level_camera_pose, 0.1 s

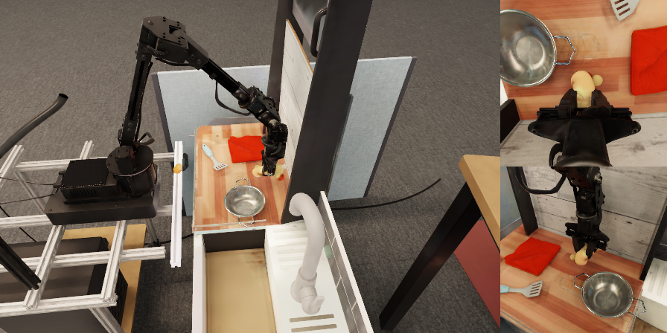R 47 581 579, -2 100 1, -5 -1 100, 20. Camera 628, 0 70 71, 100 -1 0
R512645395498600501495499600020

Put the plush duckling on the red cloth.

R512645395499600501495499600000
